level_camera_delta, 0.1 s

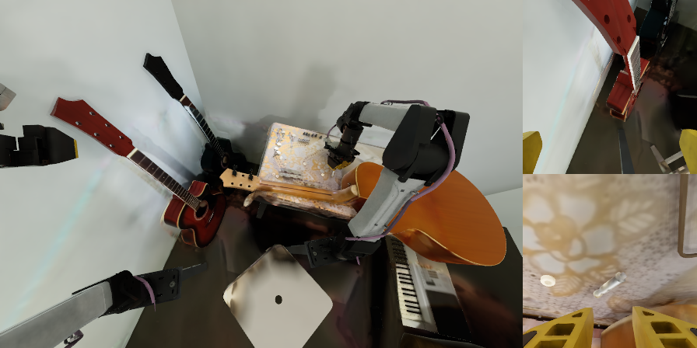R 378 527 322, 9 94 -33, 96 1 27, 26. L -395 258 159, -10 89 45, 98 2 17, 94. Camera 567, 8 88 46, 100 -9 0

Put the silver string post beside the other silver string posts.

R500506500500501500506 L500500500500500500501
